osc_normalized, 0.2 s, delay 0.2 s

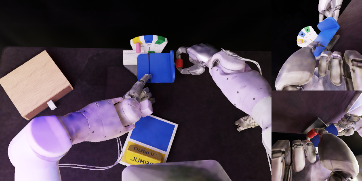R 618 -114 57, 1 47 -88, -100 2 -1, 30, tips -57 -75 197, -51 -111 197, -28 -77 100, -9 -79 93, 10 -87 83. L 561 4 62, 71 -70 -2, -3 0 -100, 22, tips -48 80 195, -46 109 195, -23 75 103, -3 77 97, 16 85 87. Camera 172 64 1050, 33 -1 -95, -2 -100 0

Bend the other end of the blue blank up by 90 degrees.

[0.000, 0.000, 0.000, 0.000, 0.000, 0.000, 0.81, 0.000, 0.000, 0.000, 0.000, 0.000, 0.000, 0.000, 0.000, 0.000, 0.000, 0.000, 0.000, 0.000, 0.000, 0.000, -0.002, 0.005, 0.001, 0.000, 0.000, 0.000, 1.00, 0.029, 0.046, -0.026, 0.017, -0.047, -0.025, 0.000, 0.000, 0.000, 0.000, 0.000, 0.000, 0.000, 0.000, 0.000]
